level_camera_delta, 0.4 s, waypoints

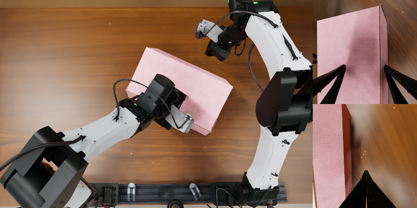R 185 672 402, -34 94 10, 46 7 89, 0. L 79 699 212, 62 74 26, -39 57 -72, 85. Camera 788, 0 95 30, 100 0 0

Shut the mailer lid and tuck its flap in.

R494505487498500500500 L500500500500500500499
